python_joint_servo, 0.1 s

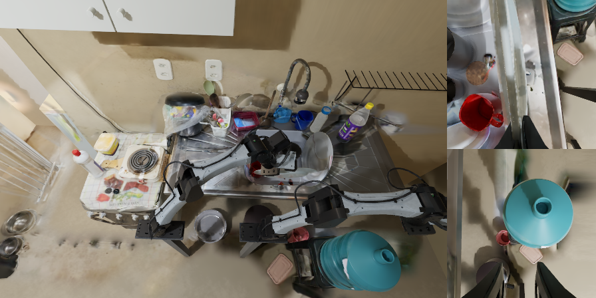R joints -90 110 119 -70 0 0, -1 -689 374, 0 -49 -87, -100 1 0, 25. L joints -64 127 134 -67 8 32, 214 -264 326, 8 -51 -86, -98 10 -15, 4. Camera -185 -38 1098, 54 0 -84, 3 -100 2
right.servo_j([-1.567, 1.911, 2.075, -1.219, 0.008, 0.007])
right.gripper.move(0.025)
left.servo_j([-1.114, 2.222, 2.341, -1.163, 0.148, 0.557])
left.gripper.move(0.004)

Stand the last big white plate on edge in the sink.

left.servo_j([-1.060, 2.317, 2.332, -1.119, 0.309, 0.570])
left.gripper.move(0.000)
